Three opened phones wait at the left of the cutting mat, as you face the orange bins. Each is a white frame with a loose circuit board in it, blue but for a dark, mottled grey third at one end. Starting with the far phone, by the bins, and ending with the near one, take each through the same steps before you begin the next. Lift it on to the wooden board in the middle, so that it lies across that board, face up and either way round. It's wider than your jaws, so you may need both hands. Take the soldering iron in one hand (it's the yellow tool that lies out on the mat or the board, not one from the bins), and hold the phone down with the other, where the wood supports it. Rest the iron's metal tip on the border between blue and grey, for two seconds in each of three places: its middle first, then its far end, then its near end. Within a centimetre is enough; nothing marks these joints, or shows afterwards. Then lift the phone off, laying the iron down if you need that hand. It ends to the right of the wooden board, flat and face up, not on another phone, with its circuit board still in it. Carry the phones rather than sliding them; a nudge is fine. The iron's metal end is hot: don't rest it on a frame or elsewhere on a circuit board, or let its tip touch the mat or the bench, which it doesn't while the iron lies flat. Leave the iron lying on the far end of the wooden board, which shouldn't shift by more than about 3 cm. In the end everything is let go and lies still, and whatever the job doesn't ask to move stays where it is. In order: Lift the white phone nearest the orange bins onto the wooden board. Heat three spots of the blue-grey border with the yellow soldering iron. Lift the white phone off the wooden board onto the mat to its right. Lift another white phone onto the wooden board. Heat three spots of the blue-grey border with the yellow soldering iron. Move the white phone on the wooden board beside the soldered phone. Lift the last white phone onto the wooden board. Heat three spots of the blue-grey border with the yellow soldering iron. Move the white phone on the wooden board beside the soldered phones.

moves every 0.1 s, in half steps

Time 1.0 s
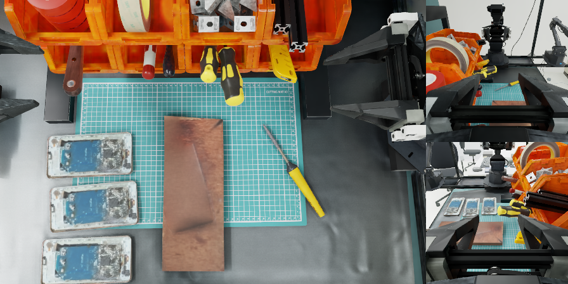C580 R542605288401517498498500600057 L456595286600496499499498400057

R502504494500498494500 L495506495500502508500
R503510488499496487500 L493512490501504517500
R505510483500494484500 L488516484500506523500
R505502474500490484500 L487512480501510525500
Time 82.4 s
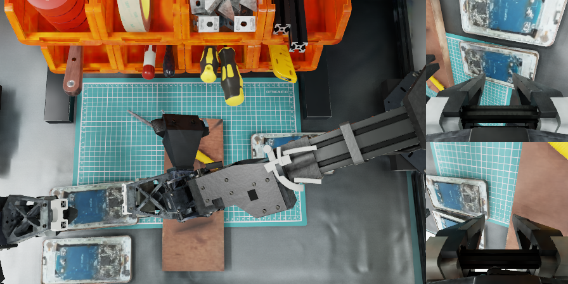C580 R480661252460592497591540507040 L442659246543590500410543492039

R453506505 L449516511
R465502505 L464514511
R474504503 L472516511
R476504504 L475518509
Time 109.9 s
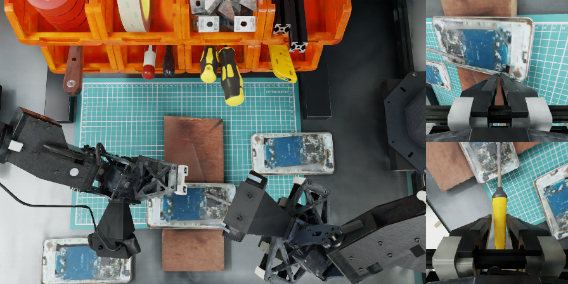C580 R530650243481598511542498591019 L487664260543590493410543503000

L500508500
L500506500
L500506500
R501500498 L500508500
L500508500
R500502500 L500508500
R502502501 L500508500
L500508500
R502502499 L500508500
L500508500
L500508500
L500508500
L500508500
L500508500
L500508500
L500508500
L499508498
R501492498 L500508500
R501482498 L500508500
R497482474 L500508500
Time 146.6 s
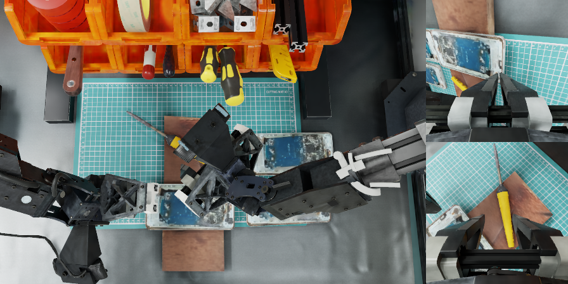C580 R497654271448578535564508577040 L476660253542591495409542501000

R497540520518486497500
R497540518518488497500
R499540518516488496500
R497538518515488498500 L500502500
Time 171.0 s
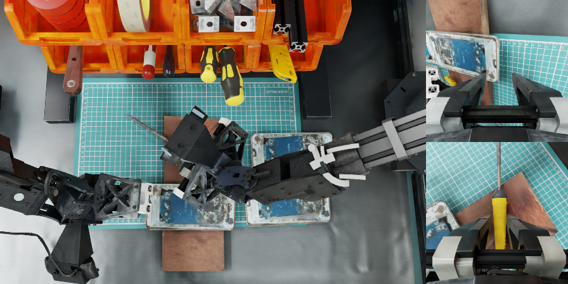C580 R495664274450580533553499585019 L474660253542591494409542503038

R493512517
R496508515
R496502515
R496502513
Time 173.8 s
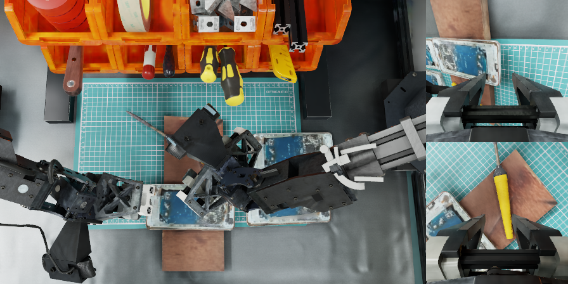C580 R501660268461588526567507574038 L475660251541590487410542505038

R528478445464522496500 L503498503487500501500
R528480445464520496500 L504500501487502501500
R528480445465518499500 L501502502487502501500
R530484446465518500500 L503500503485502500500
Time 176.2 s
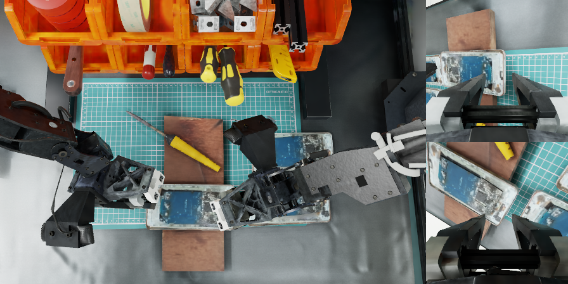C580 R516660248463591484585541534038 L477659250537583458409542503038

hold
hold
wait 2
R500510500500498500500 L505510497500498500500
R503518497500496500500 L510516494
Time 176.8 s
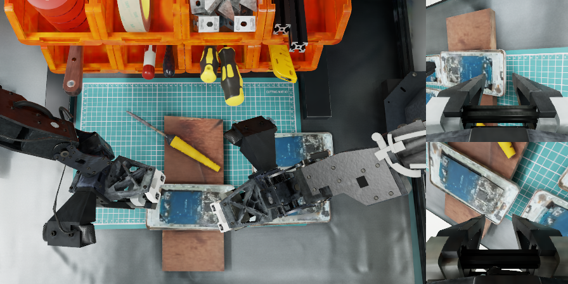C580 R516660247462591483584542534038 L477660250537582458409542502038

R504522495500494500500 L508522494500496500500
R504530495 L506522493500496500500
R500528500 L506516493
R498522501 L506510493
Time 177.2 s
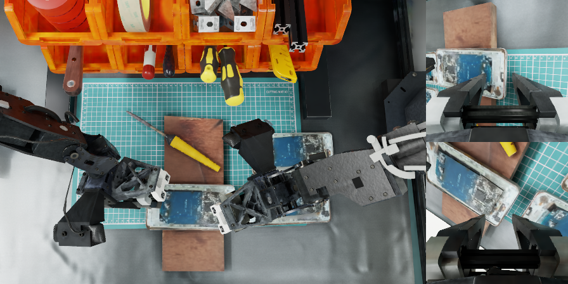C580 R516663247462591482583542536038 L479663250538583459409542500038

R494516500 L508504494
R487512503 L512500495
R481504501 L514498496
R481504501 L514498496
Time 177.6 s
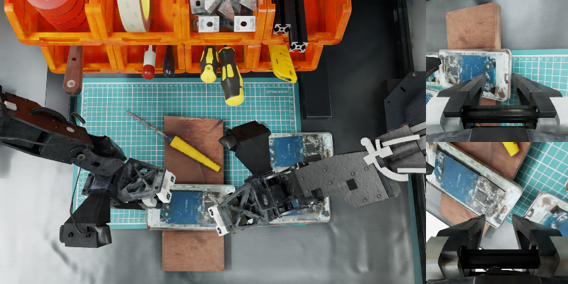C580 R515664246462591482583542537038 L481663249539582459410543500038

R482504503 L510498494
R482504505 L509500496
R483504508 L507496498
R486504506 L504498499
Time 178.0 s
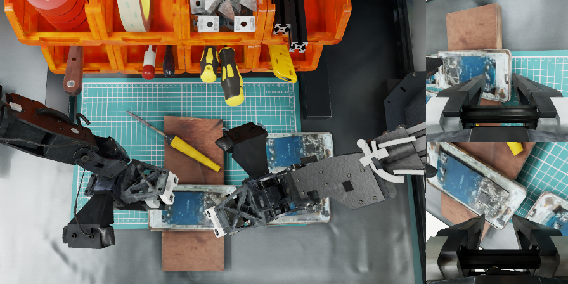C580 R515664245464591482583541537039 L482664249538583458409542501039

R486504506 L506498500
R484502506 L504498499
R486504506 L504498499
R486502506 L506496500
R486502506 L506496500
R486502506 L504496499
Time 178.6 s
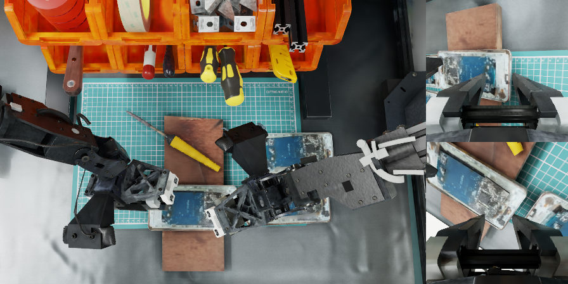C580 R515664245464591482583541537039 L482664249537583458409542501039

R485504508 L504498499
R486504506 L504498499
R486502506 L504496499
R495478505 L518474495
R504452499 L531452492
R530454490499500502500 L555454482499498496500
R549466482 L573462477502498494500
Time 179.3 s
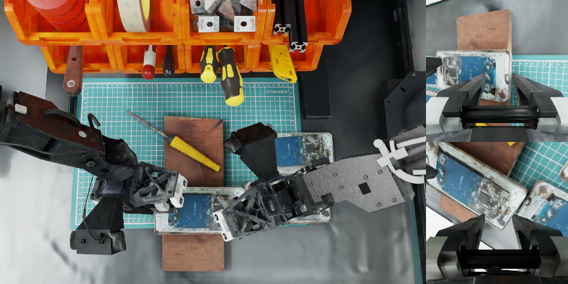C580 R519659244465592482584539538039 L487660247537583458408540499039

R552484485 L575474475502498492500
R554490484501498504500 L579478476502498494500
R559492483 L584482476
R554494484 L579480476500498494500
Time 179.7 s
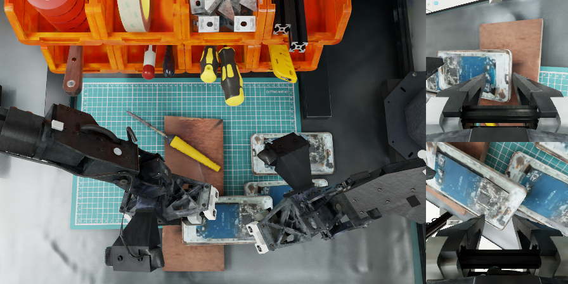C580 R532659240466592482584539539039 L499658242537583459408540498039

R554494484498498506500 L579482476500498494500
R559496483499496504500 L582480475500498494500
R554498484 L577480476500498494500
R555500482 L581478477500498494500
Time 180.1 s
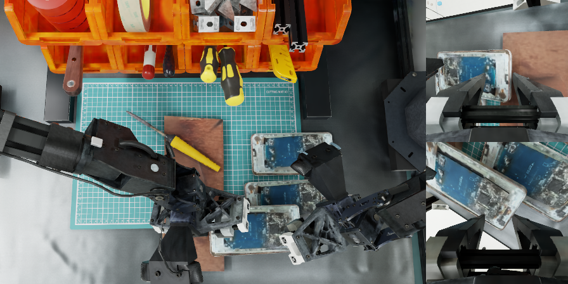C580 R544658236465592481583539540039 L511658238537583459408540497039

R561504484501498504500 L584478474500496494500
R556502485 L581478479500496492500
R557504483 L581478477500496492500
R561508482501496502500 L586478476500496492500
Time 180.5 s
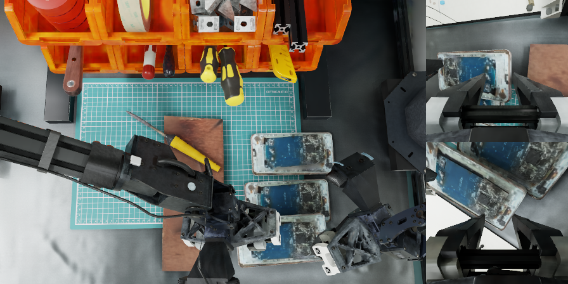C580 R556659232464591480582541540040 L523658233538584460408539496039

R556508485 L582476481500496492500
R556514486504496501500 L582482481500498492500
R552516485 L579484485500496492500
R546516490 L574484487500496492500
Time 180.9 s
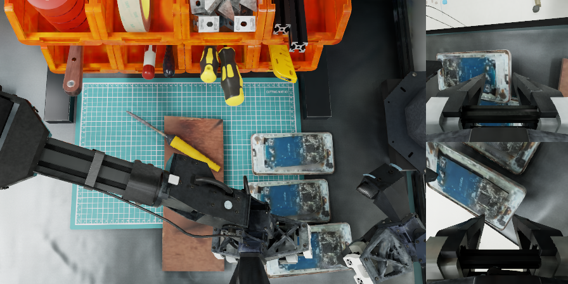C580 R568661228464591479581541542040 L535661228538584461408539495040

R528522495 L555492495500496492500
R514524502 L541496501498498491500
R505526505 L532496505498498491500
R500526506 L531488507498496491500
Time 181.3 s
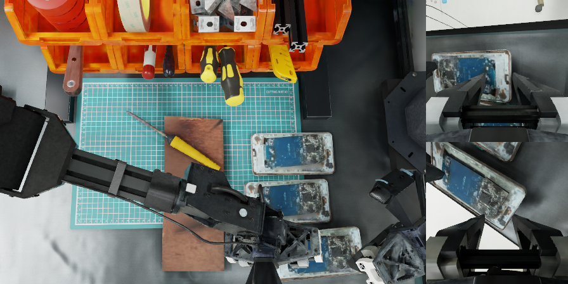C580 R572663226464591479581542542040 L539666226538584461408539495040

R500526508506498502500 L527484508498498491500
R498524508506500502500 L525480507498498491500
R493524509506500500500 L523480508498498491500
R493526510506500500500 L522478510498496491500
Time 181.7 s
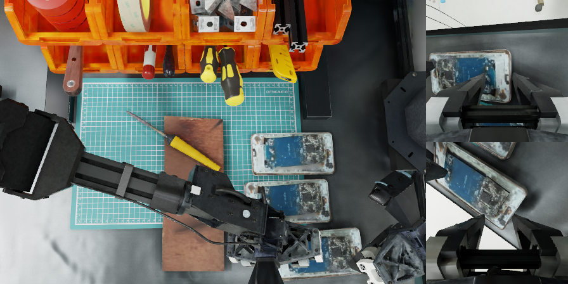C580 R573665226464590478580543543040 L540669226537584461408539495040

R492526512506502500500 L520480510498496491500
R492522512506502500500 L520476510499496489500
R492516512506504500500 L518474509499498489500
R490512514506504500500 L518472511498498491500
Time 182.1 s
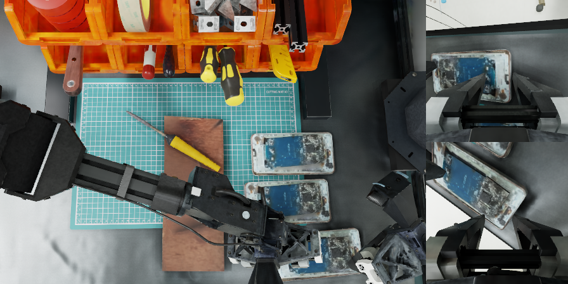C580 R573667225464591477579542543040 L541669225538584461408539495040

R490512514506504500500 L517474513498498491500
R490512514506504500500 L517472513500496492500
R487512515506504502500 L517472515500496494500
R490512514506504502500 L518472516500496494500
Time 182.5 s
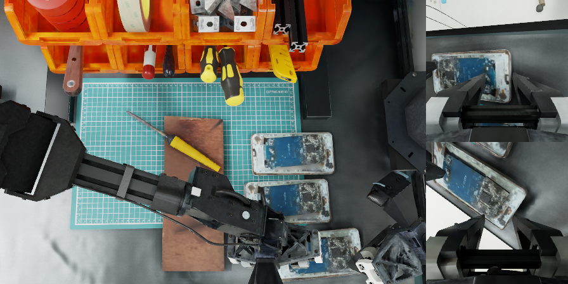C580 R573667225464590477579543543040 L541669225538584461408539495040

R488512513506504500500 L517472513498496491500
R490512514506502500500 L517472513498496491500
R488512513506502500500 L518472516500496492500
R488510513506502500500 L518472517500496492500
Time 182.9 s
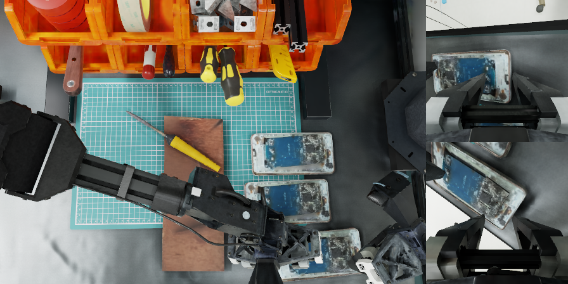C580 R573667225464590477579543543040 L541670225538584461408539495040

R488510513506504500500 L517470515500498492500
R488510513506506500500 L517472515500498494500
R489506511506504502500 L517470513500498492500
R489506509 L517472513500498492500
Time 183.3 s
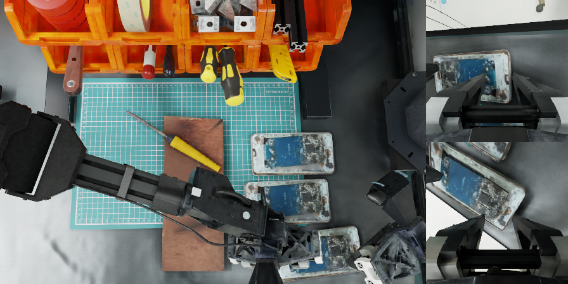C580 R573668226464591479580542544040 L541670225538584461408539495040

R490502507 L515472513498496493500
R490502506 L515476514500496494500
R490502506 L517472515500496492500
R490508506 L517474515500498494500
R490512506 L515474514498496493500
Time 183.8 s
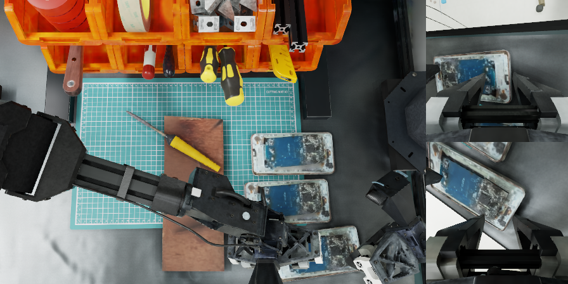C580 R573668227464591480580542543040 L541669225538584461408539495040

R496510505 L512476516500496492500
R501504504 L506482514500496492500
R507500506 L500488515500498494500
R514496508 L496492515
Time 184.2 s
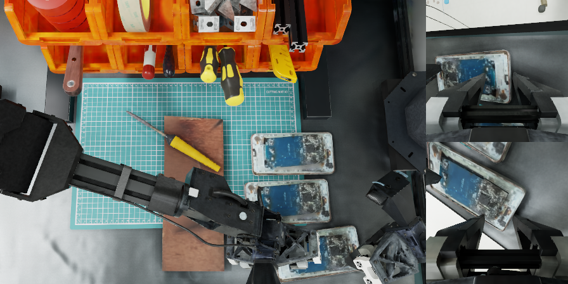C580 R573668227463591480580542543040 L541669225540583461409541494040

R519482507 L491478516
R520470503 L487468515
R521454506 L490434514
R519438507 L491406510
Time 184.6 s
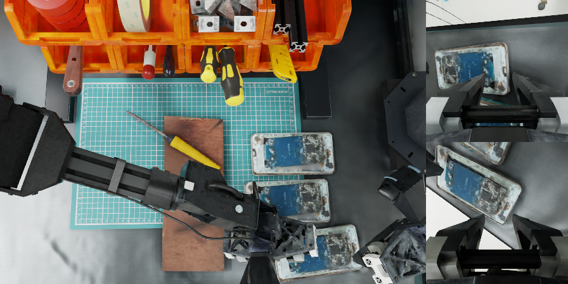C580 R575662229462591482580542543040 L539667228540583462409541494039

R514426523 L492384523
R513420537 L489386540
R509420550 L489394561
R505424564 L490402574
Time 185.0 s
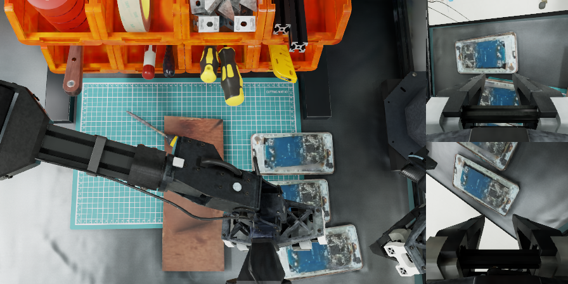C580 R576648236462591480579542544040 L538652236540583462409541494039

R505440557 L488420565
R505452549 L488428551
R505476526 L490448522
R504492509 L491466502
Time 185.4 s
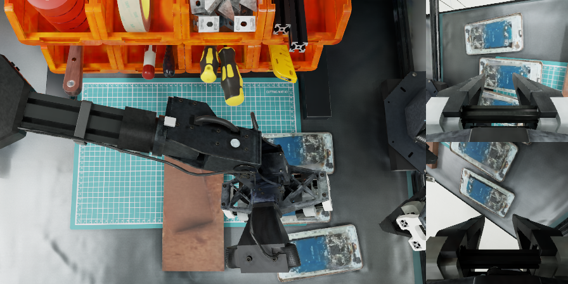C580 R576640244463591481580542543040 L537645246541583462409542493039

R505500497 L491474489
R504502495 L491476487
R502502494 L493476488
R502500494 L493474488
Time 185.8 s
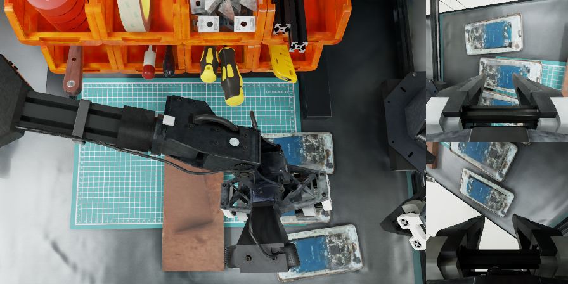C580 R576640244463591481580542542040 L537643246541583462409542493039

R502502494 L493480488
R501500496 L496486493
L496496493
hold
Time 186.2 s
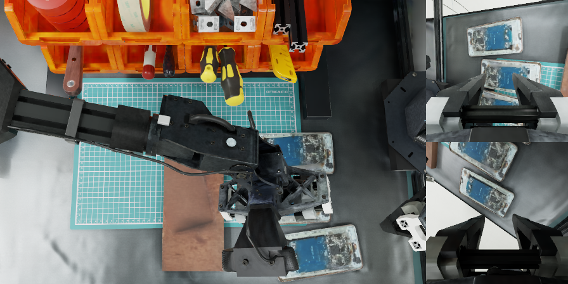C580 R576640244463591481580542543040 L536641245541582461410542494039

hold
hold
hold
hold
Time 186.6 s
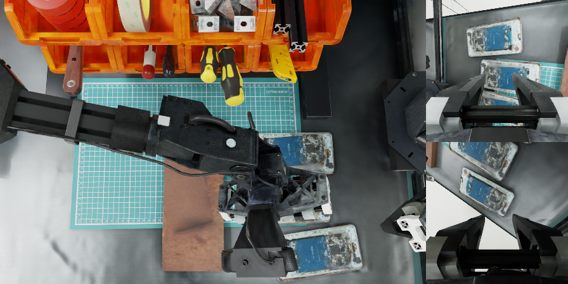C580 R576640243463591481580542543040 L536642245541582461410542494039

hold
hold
hold
hold
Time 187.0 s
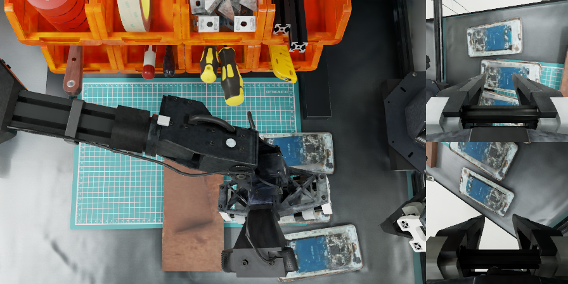C580 R576640243463591481580542543040 L536641245541582461410542494039

hold
hold
hold
hold
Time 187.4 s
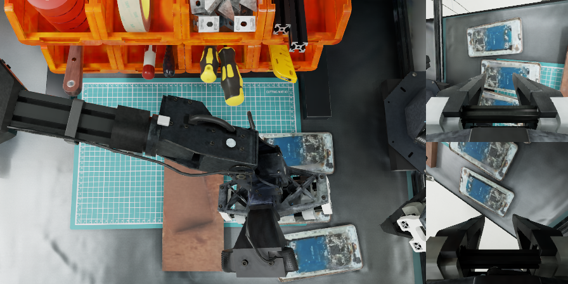C580 R576640243463591481580542543040 L536641245541582461410542494039

done
